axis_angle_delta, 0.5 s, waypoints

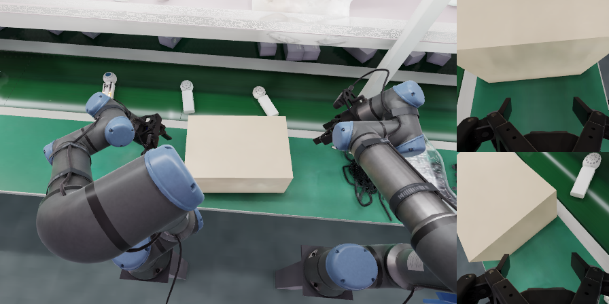R 427 -255 206, 7 51 -86, 83 -50 -24, 88. L 364 287 116, 0 -53 -85, -100 0 0, 88. Camera -91 40 1015, 46 2 -89, 8 -100 2

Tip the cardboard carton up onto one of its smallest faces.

right position: -0.8 2.3 -6.8; rotation: 0.61 -0.37 0.70 26.3
left position: 0.0 0.0 0.0
